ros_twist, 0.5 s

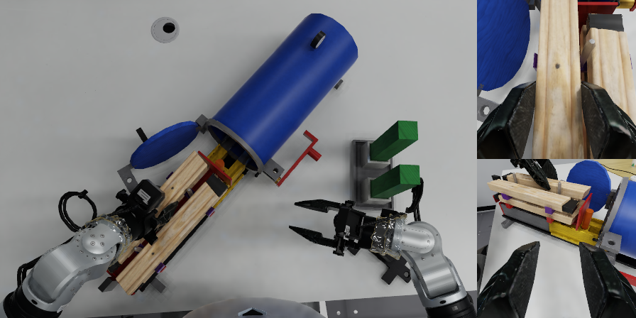R 186 -86 149, 28 92 -26, 96 -29 0, 34. L 228 129 125, 50 -46 -73, -67 -74 0, 35. Camera 123 12 839, 23 -1 -97, -4 -100 0

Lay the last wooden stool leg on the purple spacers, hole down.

right_twist: {linear: {x: 0.000, y: 0.000, z: 0.000}, angular: {x: 0.00, y: 0.00, z: 0.00}}
right_gripper: {position: 0.034}
left_twist: {linear: {x: 0.001, y: 0.002, z: -0.014}, angular: {x: 0.00, y: 0.00, z: 0.00}}
left_gripper: {position: 0.021}
